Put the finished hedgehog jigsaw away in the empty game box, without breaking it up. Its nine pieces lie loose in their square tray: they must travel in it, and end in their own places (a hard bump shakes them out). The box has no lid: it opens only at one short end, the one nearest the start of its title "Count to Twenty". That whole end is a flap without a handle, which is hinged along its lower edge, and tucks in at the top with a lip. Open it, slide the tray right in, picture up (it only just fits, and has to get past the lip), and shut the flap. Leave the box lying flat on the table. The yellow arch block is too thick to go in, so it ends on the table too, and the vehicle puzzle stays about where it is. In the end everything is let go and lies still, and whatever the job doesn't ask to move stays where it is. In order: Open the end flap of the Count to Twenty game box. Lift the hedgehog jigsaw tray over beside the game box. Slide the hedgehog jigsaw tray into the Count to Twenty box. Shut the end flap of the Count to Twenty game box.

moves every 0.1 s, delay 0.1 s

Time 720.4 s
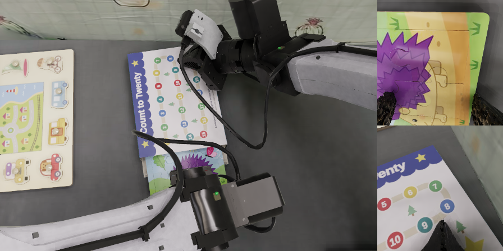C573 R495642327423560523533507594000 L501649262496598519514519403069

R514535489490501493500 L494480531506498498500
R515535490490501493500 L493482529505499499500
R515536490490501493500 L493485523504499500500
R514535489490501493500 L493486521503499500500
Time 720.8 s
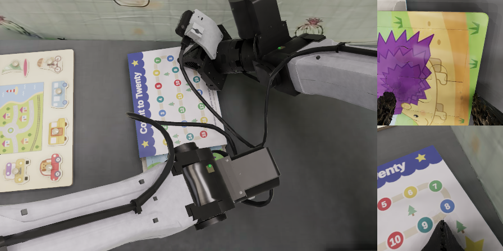C573 R495642327423560523533507594000 L500646269496598521514521403069

R514534489490501493500 L495487512503499499500
R514535489490501494500 L496489504503499499500
R514535489490501494500 L499484490502498499483
R514535489490501493500 L501479480501498498483
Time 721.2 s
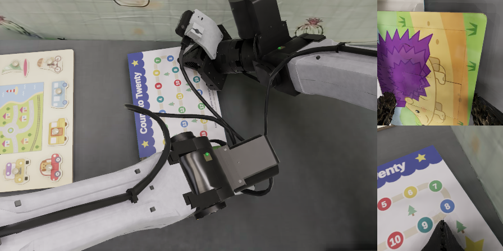C573 R495642327423560523533507594000 L500645271496598521514522403065

R514535490490501493500 L502480472495498496471
R514535489490501493500 L503482471489496495480
R514535489490501493500 L500489475483495495470
R514534490490501493500 L499495475478496496480
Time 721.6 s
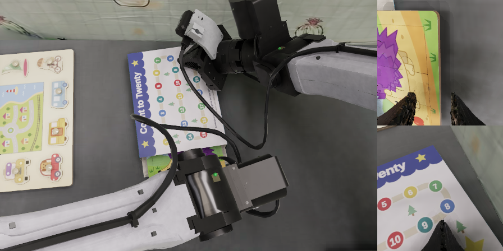C573 R495642327423560523533507594000 L501643263496599515512515402023

R514535489490501493500 L499506477473496495476
R514535489490501493500 L500516480470497494486
R514535489490501493500 L499520487472497494500
R514535489489501493500 L499520490475499495500
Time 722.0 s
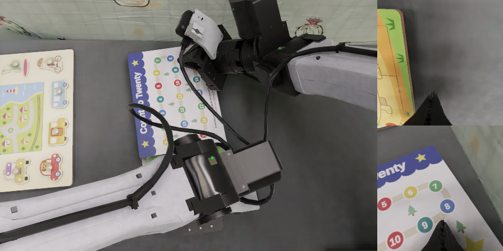C573 R495642327423560523533507594000 L501646258499600490516491402000

R514535489490501493500 L500512492483500495500
R514534489490501493500 L501507493489500496500
R514535489490501493500 L502503494494500496500
R514535489489501493500 L501502496496499497500
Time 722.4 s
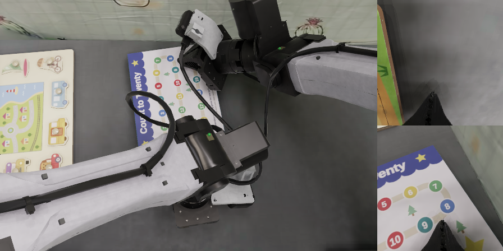C573 R495642327423560523533507594000 L501649257501598479515479403000

R514535489490501493500 L500503497496499497500
R514534489490501493500 L500503498497499498500
R514535489490501493500 L499503498497499498500
R514535489490501493500 L499503498497499498500
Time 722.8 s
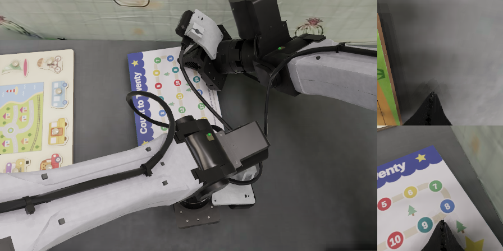C573 R495642327423560523533507594000 L501649256502598479515479403000

R514535489490501493500 L499503498497498498500
R514535489489501493500 L499503498497498498500
R514534489490501493500 L499503498497498498500
R514535489490501493500 L498503498497498498500
R514535489490501493500 L498503498497498498500
R514535489490501493500 L497502498497499499500
R514535489490501493500 L497502498
R514534490490501493500 L497502499
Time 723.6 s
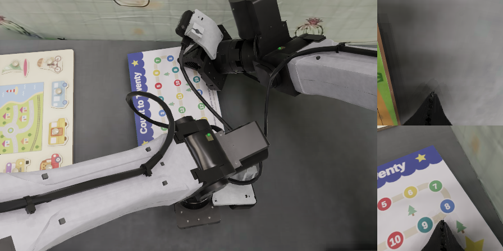C573 R495642327423560523533507594000 L502649256503597478514478404000

R514534489490501493500 L497502499
R514535489490501493500 L497502499
R514535489490501493500 L497502499
R514534490490501493500 L497502499
R514535489489501493500 L497502499
R514535489490501493500 L497502499
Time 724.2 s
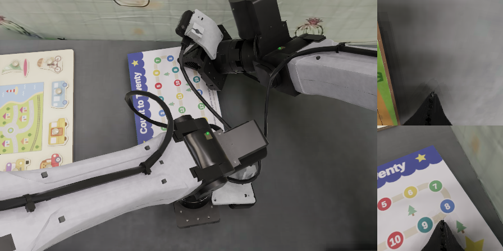C573 R495642327423560523533507594000 L501649256503597476515476404000

R514535489490501493500
R514534489490501493500
R514534489490501493500
R514535489490501493500
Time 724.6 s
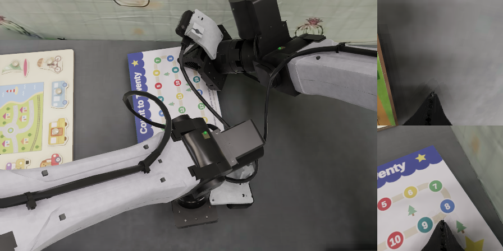C573 R495642327423560523533507594000 L501650256503597476515476404000

R514535490490501493500 L498500510
R514535489489501493500 L495501519500500502500
R514534490490501493500 L495502525
R514534489490501493500 L497501526499501501500
R514535489490501493500 L498498522498502500500
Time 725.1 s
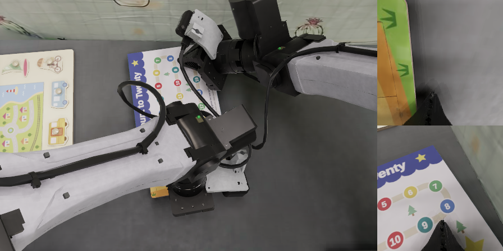C573 R495642327423560523533507594000 L500651262504597475517475405000

R514535489490501493500 L498496519497502500500
R514535489490501493500 L497496518496502501500
R514534489490501493500 L497496518495502501500
R514535490490501493500 L495497518496502501500
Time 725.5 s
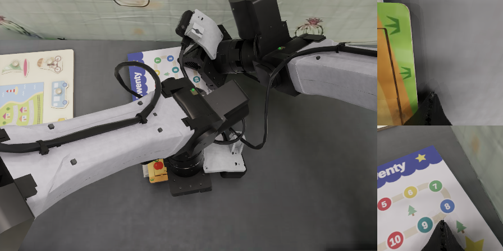C573 R495642327423560523533507594000 L499651269506596473516472405000

R514535489490501493500 L494497518496502502500
R514534490490501493500 L494497517496502502500
R514535489489501493500 L495498517496502502500
R514535489490501493500 L495498515
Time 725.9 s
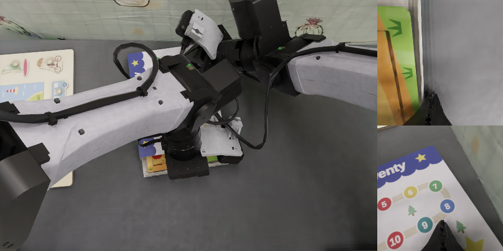C573 R495642327423560523533507594000 L499651272507594466515465407000

R514535489490501493500 L496499515502500502500
R514535489490501493500 L497499510509500503500
R514535489489501493500 L498500506512500504500
R514535489489501493500 L499500503515499504500
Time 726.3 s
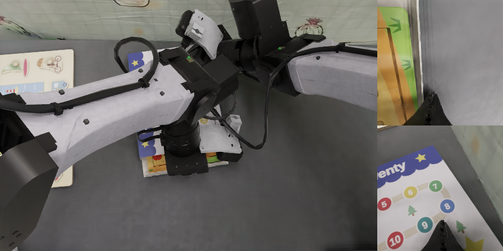C573 R495642327423560523533507594000 L499651272507593464514463408000

R514535490490501493500 L498500504515499504500
R514534489490501493500 L500498503513499503500
R514535489490501493500 L500499501511499503500
R514535489490501493500 L500499498510499503500
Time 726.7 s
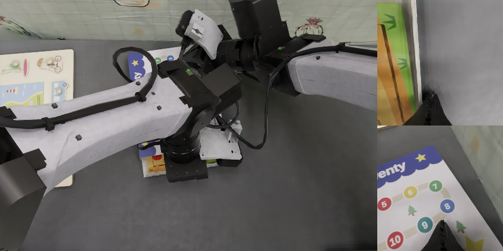C573 R495642327423560523533507594000 L498651272506596471515471406000

R514534489490501493500 L500500496509499504500
R514534489490501493500 L500500495507499503500
R514535490490501493500 L500500495505499503500
R514535489489501493500 L500500496503499502500
